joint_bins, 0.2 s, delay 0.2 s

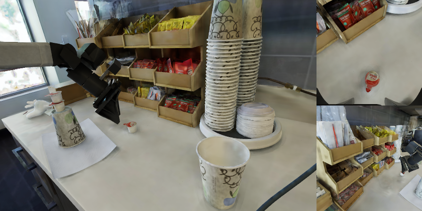R joints 3 120 112 -50 26 35, 501 -23 62, 50 -41 -76, -63 -78 0, 55. Camera 206 -502 320, 67 63 -39, 66 -75 -10

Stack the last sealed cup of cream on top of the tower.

128 128 128 128 128 128 187
